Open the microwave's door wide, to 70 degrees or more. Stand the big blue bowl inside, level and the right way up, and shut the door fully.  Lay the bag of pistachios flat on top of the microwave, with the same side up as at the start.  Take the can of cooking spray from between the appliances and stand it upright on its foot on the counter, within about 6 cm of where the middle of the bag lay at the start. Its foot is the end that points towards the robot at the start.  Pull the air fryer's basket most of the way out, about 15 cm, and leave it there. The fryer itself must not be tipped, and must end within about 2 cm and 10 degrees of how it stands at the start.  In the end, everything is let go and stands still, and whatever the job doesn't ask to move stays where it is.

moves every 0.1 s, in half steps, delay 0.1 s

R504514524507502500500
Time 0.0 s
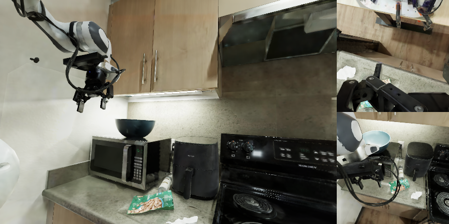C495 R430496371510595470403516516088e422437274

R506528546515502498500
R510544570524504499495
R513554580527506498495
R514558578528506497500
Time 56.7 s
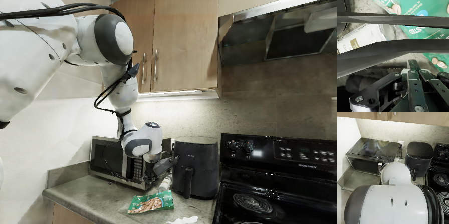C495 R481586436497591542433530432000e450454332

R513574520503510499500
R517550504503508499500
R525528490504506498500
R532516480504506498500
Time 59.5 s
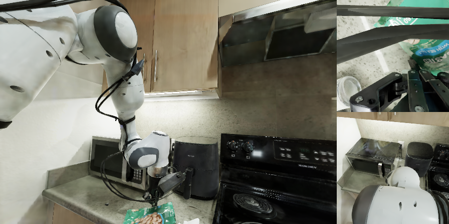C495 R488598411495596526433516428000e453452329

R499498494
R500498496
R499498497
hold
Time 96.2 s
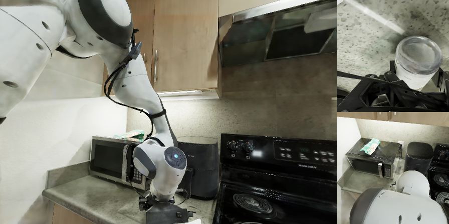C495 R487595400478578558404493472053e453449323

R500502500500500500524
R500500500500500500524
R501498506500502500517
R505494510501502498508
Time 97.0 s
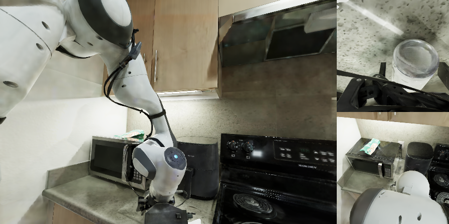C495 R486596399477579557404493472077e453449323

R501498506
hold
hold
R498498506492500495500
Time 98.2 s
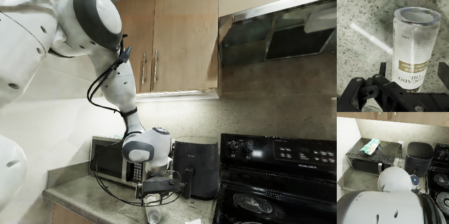C495 R484592407491595529404500472077e443448326

R500524512449500487500
R507530504459500490500
R514534500463502491500
R517534496463500491500
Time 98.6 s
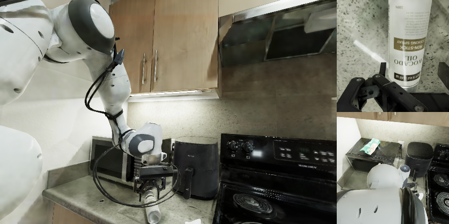C495 R482591412498599511404501472077e438450330

R517530496462500493500
R514526497467500493500
R514524497465500492500
R515524495465498492500
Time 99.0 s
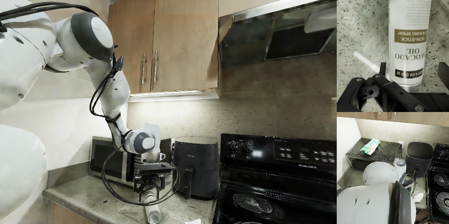C495 R481593414501600498404501473077e435454336

R516522494468498491500
R519520488475498494500
R520518484480500494500
R521516478483500496500
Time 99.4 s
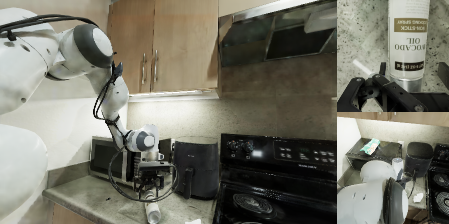C495 R480594416503599490404500472077e433458340

R521512475485500498500
R518512476488498497500
R515510481489498498500
R508508488494500498500
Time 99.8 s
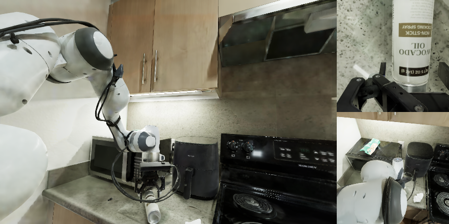C495 R482596414504599485404500472077e433459341

R502504494
hold
hold
hold
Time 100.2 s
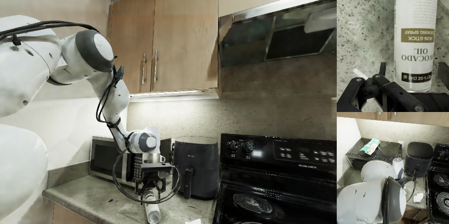C495 R483597413505598483404500472077e433460342

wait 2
R498498499500500500460
R498498499500500500460
R498498499500500500460
R498498499500500500460
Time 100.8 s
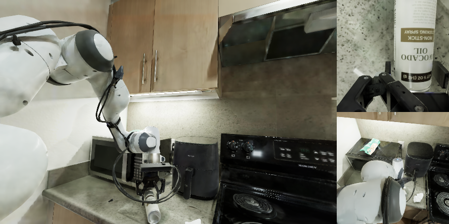C495 R483596413505598483404500472060e432460342

R498498499500500500460
R498498499500500500460
R500498500500500500460
R500498500500500500460
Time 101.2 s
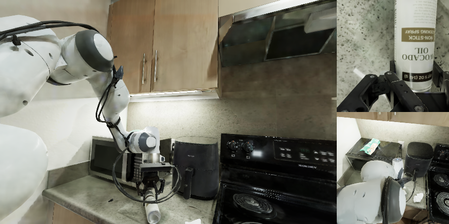C495 R483596413505598483404500472053e432460342

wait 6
R500476500511496505490
R499454502521494508490
R496434502535490513490
R494422501548486518490
R487426499553484524490
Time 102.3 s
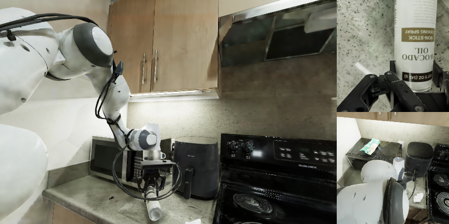C495 R484593414505599488404501471053e433457339

R483432496557484526490
R483438496557482526490
R485442498558482525490
R489442498557484522490
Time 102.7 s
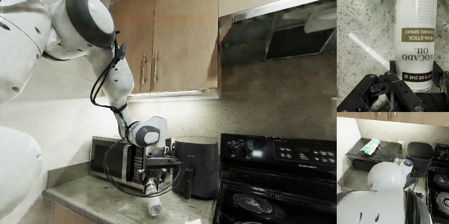C495 R482583416490598515407496463053e439448327

R496442500556484519490
R497444501556486517490
R497444501556486517490
R494450501555486518490
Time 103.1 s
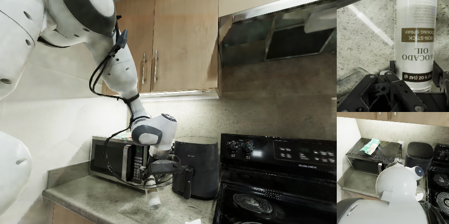C495 R480575417475589539411495455053e443444319

R494454501554486520490
R496464502553488522490
R495472504553490524490
R497482505552492526490
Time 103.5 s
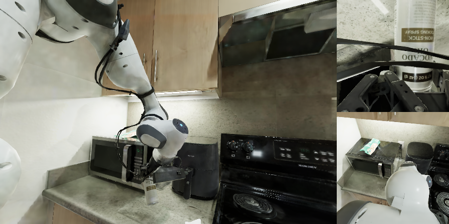C495 R478569417461572557415496447053e446443316

R500494507550494525490
R505504510550494525490
R508512514549494527490
R513514517548496526490
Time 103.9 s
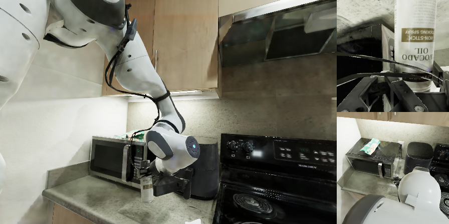C495 R474566417446549568420495440053e451446317

R519516522546498525490
R523520524540500519490
R523524524534502514490
R523530524523504508490
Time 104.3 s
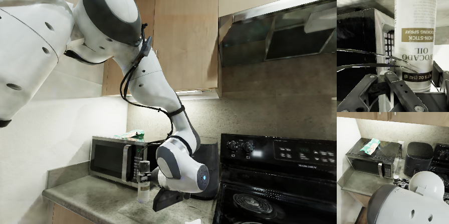C495 R472566417437526573424496435053e459452324

R521532523517506504490
R522532521512508500490
R521528518508508498490
R523528517508510498490
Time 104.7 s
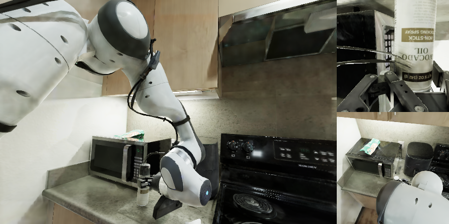C495 R472569418435520573425497434053e463456328

R524528515508510498490
R524526515508510498490
R523522512507510497490
R523516512507510497490
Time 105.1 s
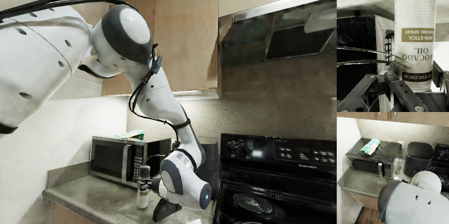C495 R472572418435519573425497434053e464458330

R523512512507510497490
R522510514507510497490
R522510514507510497490
R520512510506508499490
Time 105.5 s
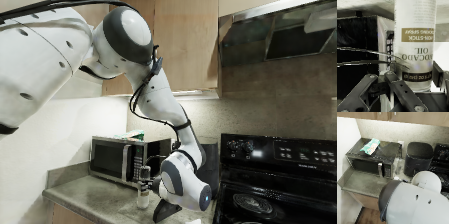C495 R473572419436518574424498435053e465459330

R513512506
R508508503
R502504501
R500504500
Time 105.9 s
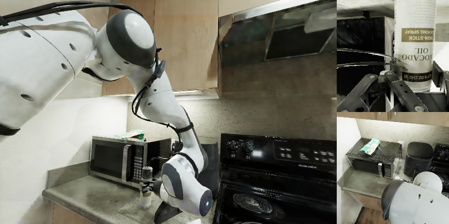C495 R475573420438517577422500437053e467460330

R498504499
R498504499
R498504499
R498504499
R498504499
R498504499
R498504499
R498504499
R498504499498498499528
R498504499498498499528
R498504499498498499528
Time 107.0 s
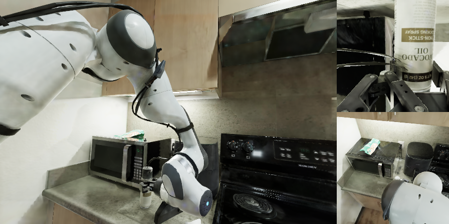C495 R475573420438517577422500437056e467460330

R498502499498498499521
R499500502499498497512
hold
hold
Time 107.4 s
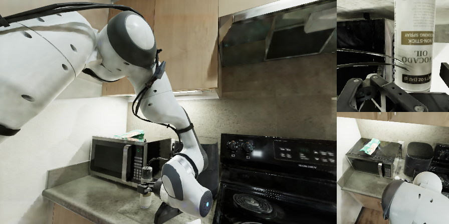C495 R475574420438517577422500437081e467460331

hold
R499498497
R500498496
R500498496
R499498494
R500498496
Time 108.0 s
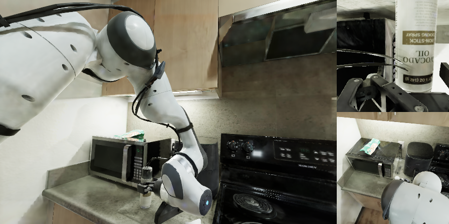C495 R475574420438518576422500437081e466460331

R513486483492502495500
R526474467484504488500
R542452449474506481500
R550430432465510477500
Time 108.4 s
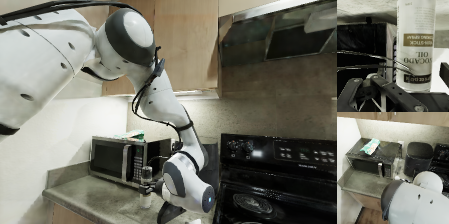C495 R478575418439524575423502437081e465458329

R549420438462518478500
R542418449461526480500
R531430465462532485500
R526444478464538489500
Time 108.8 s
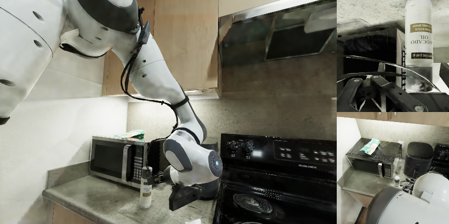C495 R488568412448544573419502441081e458448319

R524456484466540490500
R525462487466540490500
R528466489467542493495
R529466495468542494495
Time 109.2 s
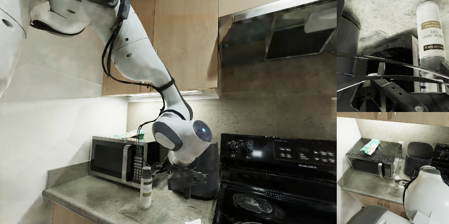C495 R497560410469563571409501459080e449441308

R535472501471544498495
R539478506472546499500
R544488513475548503500
R549494524476550504500
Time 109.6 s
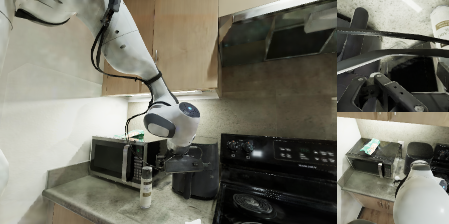C495 R504556411488575565402501480074e445439305

R552502530477552507500
R556510535479552508500
R559518538477554509500
R562524540477554509500
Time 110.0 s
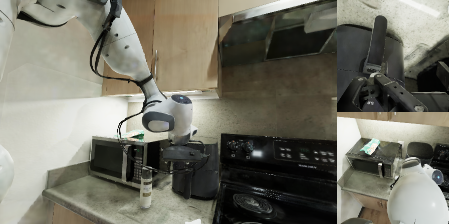C495 R513553414503582557400501504074e444440307

R564528538479554508495
R566528537479552508495
R558548539484544506494
R551566542487536506500
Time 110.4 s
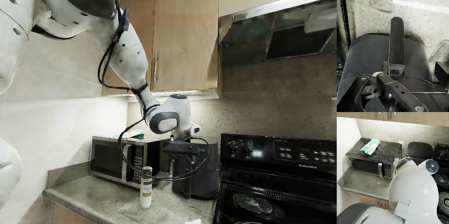C495 R522554419514587547404501528069e446443314

R535564531490524505500
R528570527492516505500
R520568525495510504500
R517566522497508505500
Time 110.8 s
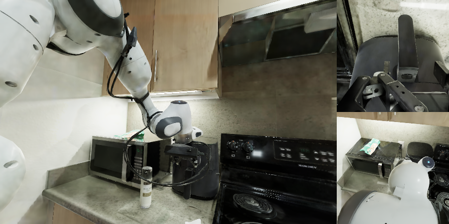C495 R527560423518589541407502537067e448447322

R510554518498508506500
R508550517498506506500
R508546514500506507500
R506544513501506506500
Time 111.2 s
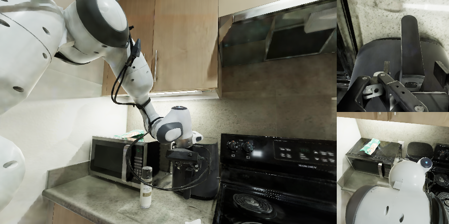C495 R528565426519590540407503538067e449450328

R505544510501506506500
R504542509501504506500
R504542509500504507500
R504542509500504507500
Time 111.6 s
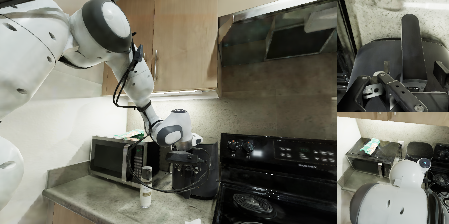C495 R529568428520590540408503539067e450452330

R505536508500504507500
R502532504500502507500
R502528501501502506500
R500526500501502506500
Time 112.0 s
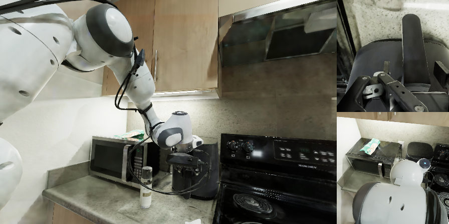C495 R530570429520590540408503539067e451454332

R498524499500502507500
R498524499500502507500
R498520499501502506500
R498514499
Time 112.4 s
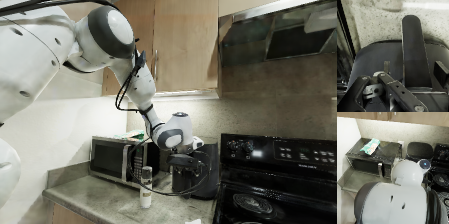C495 R530571429519590540408502540067e451454332

R497508501
hold
hold
hold
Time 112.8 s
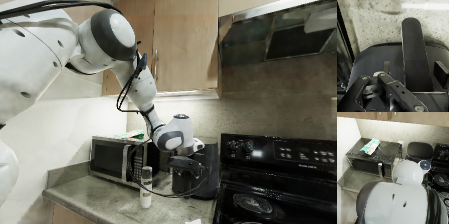C495 R530574429518590540408500540067e452455333

hold
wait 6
R499498497499500502460
R499498497499500502460
R499498497499500502460
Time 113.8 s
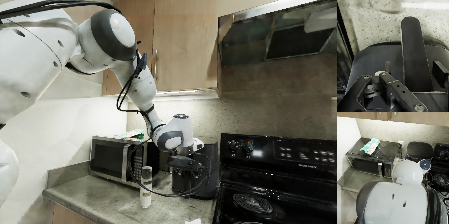C495 R530574429518590540408500540059e452455333

R499498497499500502460
R499496497500500500460
R501496498500500500464
R504496498500500500466
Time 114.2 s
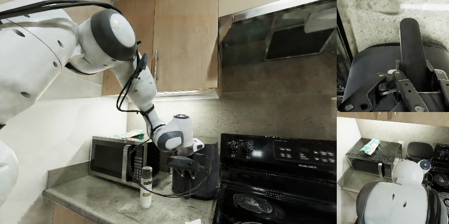C495 R529574429517590540408500540034e452455333

R504496498500500500466
R504496498500500500466
R504496498
R504496498
R504496498
R504496498
R504496498
R504496498
R491496473
R481496448
R469496421
R459496400
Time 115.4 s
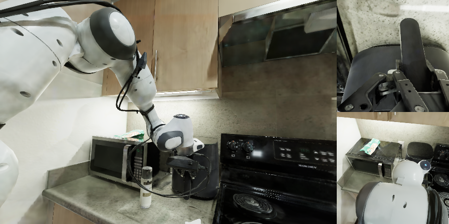C495 R528574427517590540408500539034e452454332

R466496415
R464496408
R463494405501506498490
R469494421502506497490
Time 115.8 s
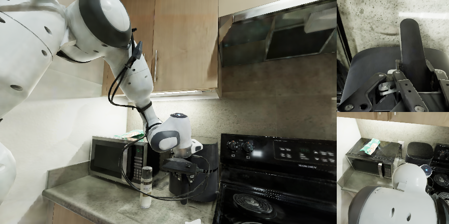C495 R524574417516591539407500538035e451450325

R470494420502506497490
R472494425504506498490
R472494428504506498490
R479494439502506497490
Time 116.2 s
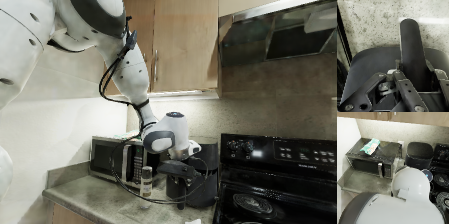C495 R520574408516591539407499538035e449446320

R482494446502506497490
R485494453502506497490
R487494456502506497490
R489494462502506497490
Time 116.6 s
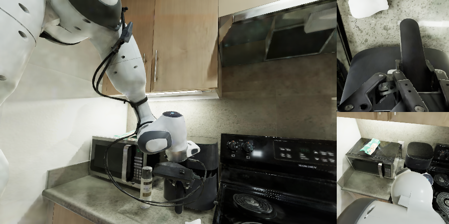C495 R517574402515591540407499538035e448444316

R490492463502506497490
R491492466502506497490
R491492466502506497490
R492492469502506497490
